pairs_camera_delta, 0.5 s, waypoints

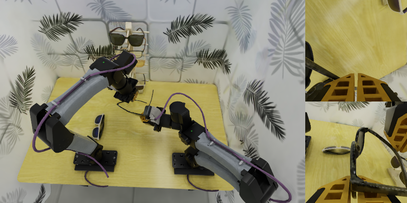R -43 65 769, -91 -14 40, 25 -93 25, 4. L -84 -21 786, 29 37 88, 45 -87 21, 0. Camera 871, 0 -52 -86

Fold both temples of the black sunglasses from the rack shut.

R: position x=+0 y=+0 z=+0 rotation rx=+0.0 ry=+0.0 rz=+0.0 grip=-4 | L: position x=+11 y=+7 z=-27 rotation rx=-2.7 ry=+1.0 rz=-2.6
